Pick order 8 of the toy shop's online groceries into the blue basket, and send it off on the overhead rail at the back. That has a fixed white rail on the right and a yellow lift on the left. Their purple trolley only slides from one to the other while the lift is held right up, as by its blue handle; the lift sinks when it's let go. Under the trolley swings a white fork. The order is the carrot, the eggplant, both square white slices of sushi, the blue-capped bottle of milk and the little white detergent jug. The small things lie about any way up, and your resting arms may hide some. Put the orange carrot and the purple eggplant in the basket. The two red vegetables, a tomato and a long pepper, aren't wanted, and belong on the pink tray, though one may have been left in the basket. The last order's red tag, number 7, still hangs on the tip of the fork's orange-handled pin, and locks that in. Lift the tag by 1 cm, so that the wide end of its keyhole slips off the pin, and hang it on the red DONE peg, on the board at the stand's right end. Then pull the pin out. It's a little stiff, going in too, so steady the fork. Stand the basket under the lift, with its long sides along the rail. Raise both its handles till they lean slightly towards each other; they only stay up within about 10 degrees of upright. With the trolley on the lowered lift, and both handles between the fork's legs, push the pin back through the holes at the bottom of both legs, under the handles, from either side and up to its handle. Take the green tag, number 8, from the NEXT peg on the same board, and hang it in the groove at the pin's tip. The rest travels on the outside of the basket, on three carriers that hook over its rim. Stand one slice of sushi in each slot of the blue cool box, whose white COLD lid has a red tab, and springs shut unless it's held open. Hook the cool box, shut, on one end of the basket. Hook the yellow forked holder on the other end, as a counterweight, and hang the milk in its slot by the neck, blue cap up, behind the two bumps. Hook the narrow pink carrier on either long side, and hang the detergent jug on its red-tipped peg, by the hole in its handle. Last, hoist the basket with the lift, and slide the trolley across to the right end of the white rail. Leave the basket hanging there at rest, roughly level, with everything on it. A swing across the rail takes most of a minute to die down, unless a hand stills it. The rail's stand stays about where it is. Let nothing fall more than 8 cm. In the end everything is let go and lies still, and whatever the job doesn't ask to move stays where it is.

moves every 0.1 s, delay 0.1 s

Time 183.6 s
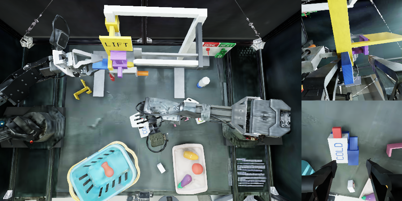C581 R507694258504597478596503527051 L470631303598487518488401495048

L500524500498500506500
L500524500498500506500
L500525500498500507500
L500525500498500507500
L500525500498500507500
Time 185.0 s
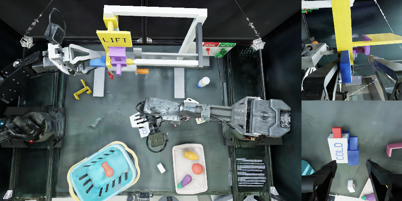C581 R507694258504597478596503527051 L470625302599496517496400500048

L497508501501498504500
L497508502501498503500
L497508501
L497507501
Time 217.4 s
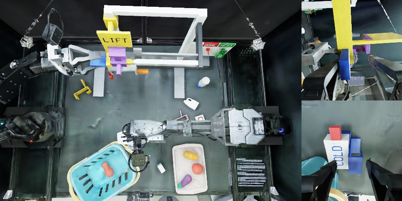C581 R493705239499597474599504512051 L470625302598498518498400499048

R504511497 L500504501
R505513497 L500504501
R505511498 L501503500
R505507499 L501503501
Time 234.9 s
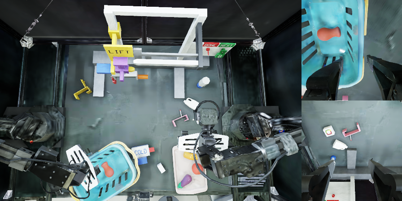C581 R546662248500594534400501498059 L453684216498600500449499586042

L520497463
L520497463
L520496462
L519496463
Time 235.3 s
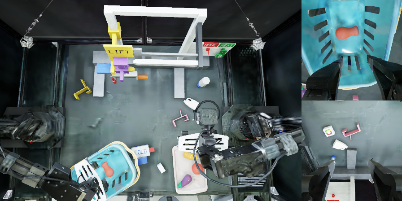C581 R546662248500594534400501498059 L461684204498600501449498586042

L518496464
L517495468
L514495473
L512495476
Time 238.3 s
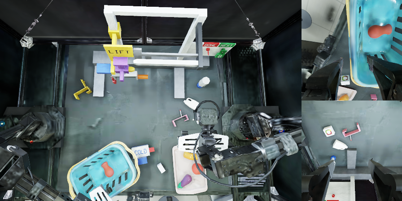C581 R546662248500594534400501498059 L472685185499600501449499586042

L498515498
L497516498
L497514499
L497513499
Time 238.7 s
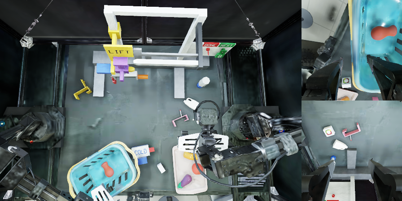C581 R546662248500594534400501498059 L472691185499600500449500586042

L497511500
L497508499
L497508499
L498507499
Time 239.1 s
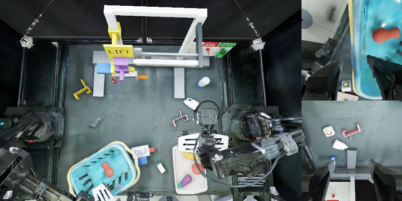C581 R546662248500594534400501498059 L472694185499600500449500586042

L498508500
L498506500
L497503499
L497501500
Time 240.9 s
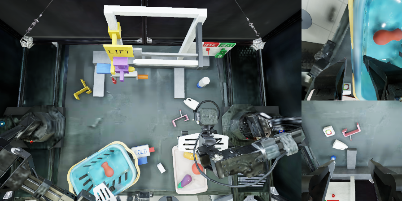C581 R546662248500594534400501498059 L472696185499600500449499586019

L498499500500500500481
L499499499499500500481
L499499499500501500481
L498499500
L498499500
hold
L498500499
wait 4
L498500500
hold
hold
hold
L498492501
L497484501
L493472507
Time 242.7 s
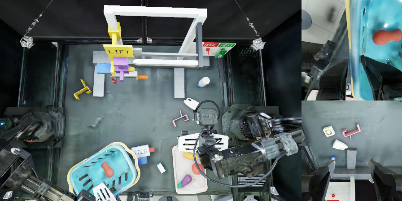C581 R546662248500594534400501498059 L471696185497600501449497586019

L492462512499501498490
L493466524498504497490
L492479536498506498490
L496488532499504498490
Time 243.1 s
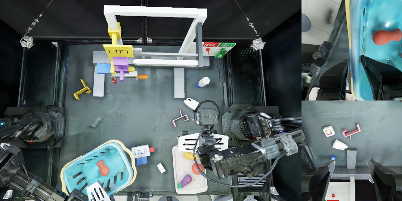C581 R546662248500594534400501498059 L467689189497600501454498589019

L500491535499503498490
L498493538499506498490
L499493533499504498490
L501493536499504498490
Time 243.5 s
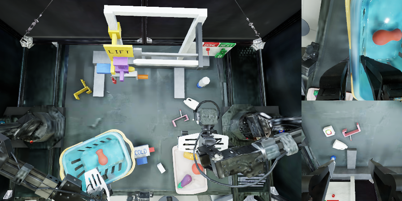C581 R546662248500594534400501498059 L464687202498600501462498593019

L500495539499506498490
L501494533499505498490
L503495535499505498490
L503495538500507498490
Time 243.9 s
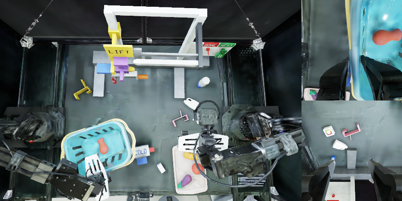C581 R546662248500594534400501498059 L463687211498600501470499595019

L503496533500505499490
L505496536500505499490
L504496539500508498490
L504497534500506498490
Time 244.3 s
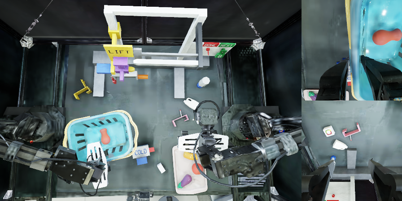C581 R546662248500594534400501498059 L463687223498600501483499598019

L509497535500506498490
L514499537500509499490
L512499529500506499490
L521501525500504499490
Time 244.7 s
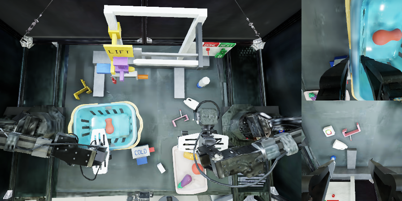C581 R546662248500594534400501498059 L465687235499600500493500600019

L528502518500505499490
L526502515500504499490
L524504513500502498490
L521507510500502498490
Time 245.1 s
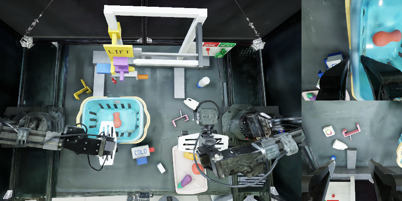C581 R546662248500594534400501498059 L471689239498600500500500600019

L521507509500502498490
L516504508
L510504507
L507505505
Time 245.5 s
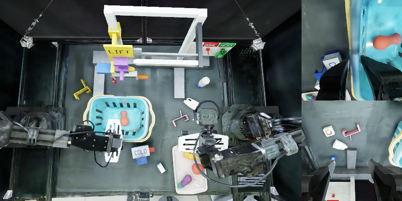C581 R546662248500594534400501498059 L475692240499600500503500600019

L506507505
L504508505
L502509505
L502510506
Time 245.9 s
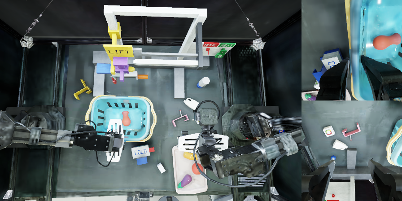C581 R546662248500594534400501498059 L476693240500600500503500600019

L502509505
L501506505
L501503505
L501501506
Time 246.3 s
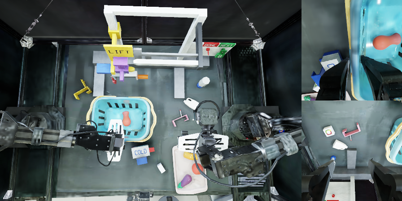C581 R546662248500594534400501498059 L476696240500600500503500600019

L501501505
L501501505
L501501506
L501501505
L502500506
L501500505
L501500504
L501500504
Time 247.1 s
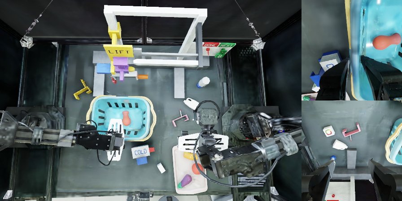C581 R546662248500594534400501498059 L476696240500600500502500600019

L501500504
L501500504
L501500504
L501500504
L501500504
L501500503
L501500502
L501501502
L501500502
hold
L501500502
L501500502
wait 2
L500501502
hold
L501500502501500500526
L501500501500500500526
L501500501500500500521
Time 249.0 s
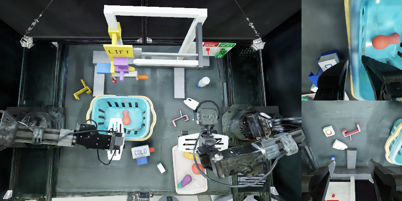C581 R546662248500594534400501498059 L476696241500600501502499600040

hold
hold
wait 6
R485499499500499500500 L501492500
R468496498499498500500 L501484500
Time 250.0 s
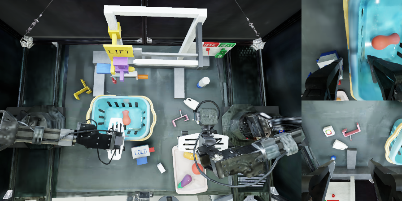C581 R545662248500594534400501498059 L476696241499600501502499600044

R450500498498497500500 L500471500
R440505499498496500500 L499460500499499499500
R436514501497496500500 L480458494493491502500
R436520502497497500500 L462461490487484506500
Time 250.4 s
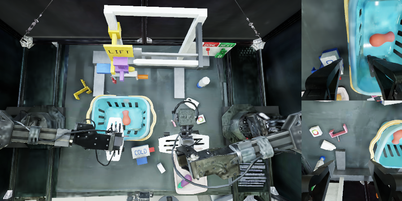C581 R526664247500595533400502494059 L474687241497600498500502600044

R446523504497497501500 L459472492485481507500
R455522505498497501500 L461483495486482508500
R466516504498498502500 L469491497489486507500
R474512502 L476494497491489506500
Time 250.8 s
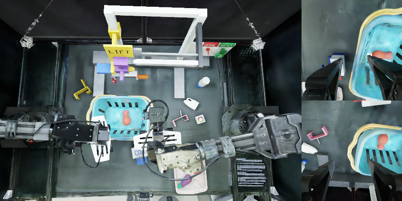C581 R509673249500595531400503491059 L462679239492598481478517596044

R484505501 L485497497495493504500
R492499501 L492499498497497502500
R497495500 L496500498
R498495499 L496499499
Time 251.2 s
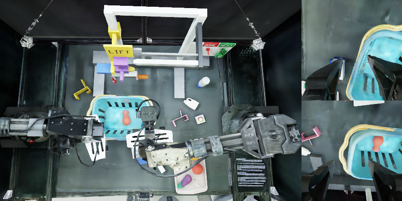C581 R506676249499595530400502491059 L460678238490597476473520594044

R498495499 L496500499
R499495500 L496500500
R498495499 L496500500
R498495500 L497499500
R499496500 L497500499
R499496500 L497500499
R499495499 L497499499
R499496500 L497499499
R499496500 L497500499
R499496499 L497499500
R499496500 L498500500
R499495499 L498500500
R499495499
R499496500
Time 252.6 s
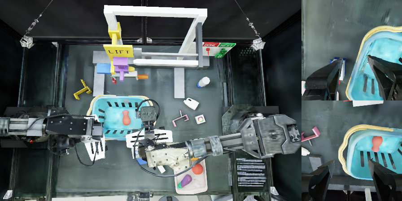C581 R505675249499595530400502491059 L459678238490596476473521594044

R499496500
R500497500
R500497500
R500497500
R500497500
R500497500
R500497500
R500497499
R500496500
R500497500
R494502501500499500500 L496499500498496501460
R488507503499498501500 L492499500496493503460
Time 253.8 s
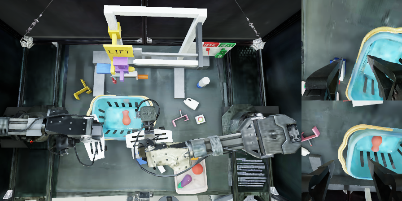C581 R505675249498595530400501490059 L458678238490596475472521594030

R479517506 L485499501492489505469
R472523507499498500500 L480499501489486507489
R465535511499498500500 L475499504485481509500
R461543512498497501500 L472500505483478511500
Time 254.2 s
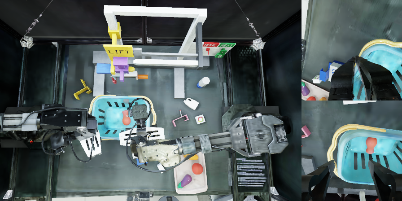C581 R496683252498596529401502487059 L452677238488592462456530585000

R461549514498497501500 L473502508481476512500
R463551514498498501500 L475503509480475512500
R471544512 L477505510480475513500
R477536510499498501500 L478506511480476513500
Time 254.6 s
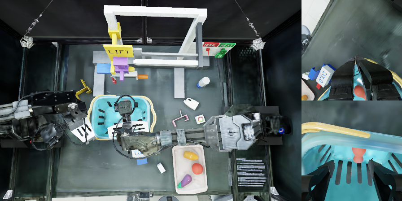C581 R485699256497596527401502485059 L444678241491581441432538563000

R487519505 L481508512480476513500
R493505501 L483509514479475513500
R497498500 L485510516479475513500
R498497498 L487512517479475513500
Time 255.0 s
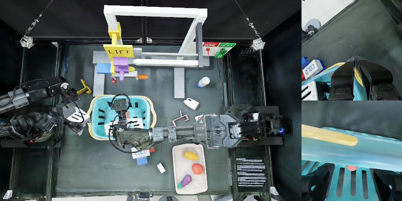C581 R481707258497596526401502484059 L437681247504562421411538525000

R498497498 L490514519479476513500
R499497499 L492516520478476512500
R499497498 L495518523478476512500
R499497499 L497520525478476512500
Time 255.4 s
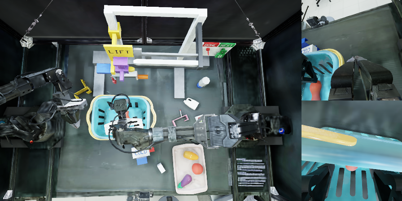C581 R481707258497596526401501484059 L434685255523543413404527488000

R499497498 L504524529478477512500
R499497499 L509528532478477512500
R499497499 L513528531482480511500
R499497498 L515526531486483509500
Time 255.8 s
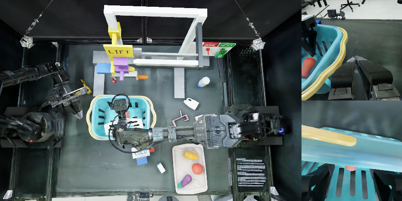C581 R481707258497596526401501484059 L436694266543525413410508458000

R500496499 L510516519491490505500
R500497499 L505508509496495502500
R499497498 L502503502
R499497498 L501502500
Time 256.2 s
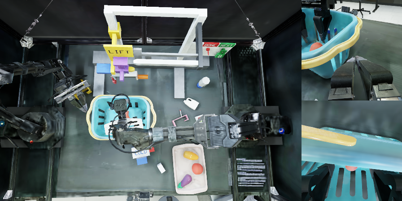C581 R481707258497596526401501484059 L438698270549522416414501450000

R500497499
R499497499
R499497499
R499497499
R500497499
R500497499
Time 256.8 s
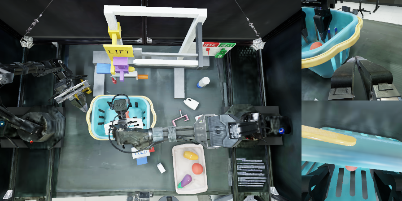C581 R481707258497596526401501484059 L438698270550521416414501449000

R499497499
R499497498
R500497499
R499497498
R499496499
R499506501
R498514502
R499518503
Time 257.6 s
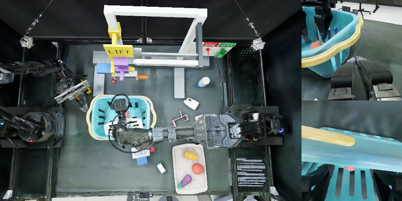C581 R480708258495596526401500483059 L438698270550521416414500449000

R502520504
R503518504
R503516504
R503514504
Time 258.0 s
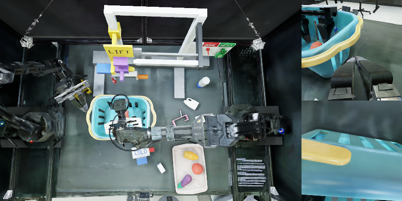C581 R479713259495596526402500482059 L438698270550521416414500449000

R503512503
R503511503
R503512503
R503512503
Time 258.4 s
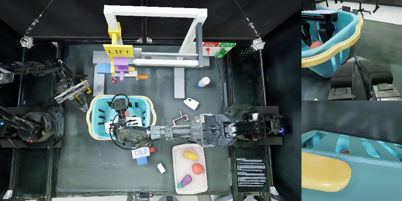C581 R479716260495596526402500482059 L438698271550521416414500449000

R504508503
R504506502
R504504501500501499460
R503504501500501500460
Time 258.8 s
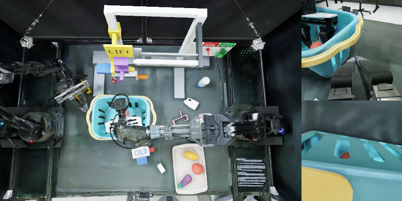C581 R479718260495596526402500482047 L438698271550521416414500449000

R503503502500501500460
R504503502500501499464
R503503501500501499464
R503503502500501499465
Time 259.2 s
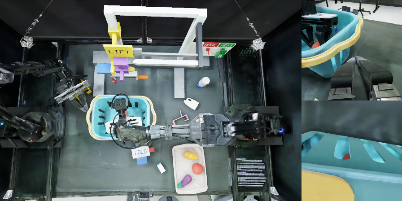C581 R479718260495596526402499482036 L438698271550521416414500449000

R503502501
R504502502
R503502501
R504503502
R503503500
R503502502
R504502502
R504502502
R503503500
R503502502
R503503501
R503503500
R503502502
R504503502
R504503500
R503502501
R503503501
R503502502
R504502501
R503494501
R504487502
R504471502
R501456501
R498443500
